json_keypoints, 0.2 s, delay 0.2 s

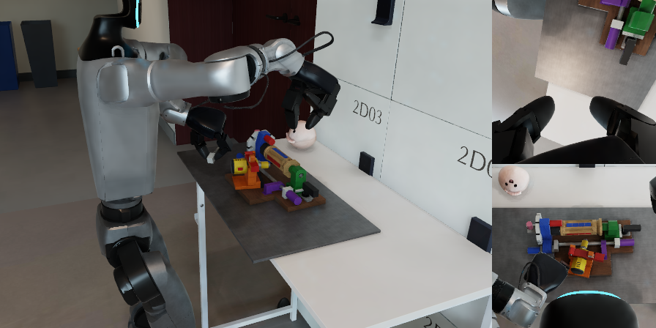R 331 -162 222, -23 -7 -97, 94 26 -24, 34, tips -16 63 128, -16 106 125, -50 44 59. L 223 97 71, 11 12 -99, 74 -67 0, 14, tips 7 73 121, 9 93 127, 46 41 54. Camera -90 -920 514, 34 85 -40, 93 -37 1
{"right": {"points": [358.3, -154.2, 338.6, 305.9, -169.3, 228.3, 356.3, -155.0, 215.6], "thumb": [-15.8, 63.2, 127.8], "index": [-16.5, 105.8, 125.2], "middle": [-50.2, 43.9, 58.6]}, "left": {"points": [210.0, 82.8, 189.9, 235.2, 85.4, 71.4, 210.2, 107.9, 71.3], "thumb": [7.2, 72.9, 121.5], "index": [9.0, 93.1, 126.8], "middle": [46.0, 40.5, 54.2]}}

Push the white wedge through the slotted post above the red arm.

{"right": {"points": [358.5, -154.3, 338.5, 303.2, -170.3, 229.0, 359.5, -154.4, 214.8], "thumb": [-15.8, 63.7, 127.7], "index": [-16.3, 105.2, 125.0], "middle": [-50.2, 43.9, 58.4]}, "left": {"points": [210.9, 81.7, 194.4, 234.1, 91.2, 76.6, 219.1, 104.5, 76.4], "index": [9.1, 93.2, 126.9], "middle": [46.0, 40.5, 54.1]}}
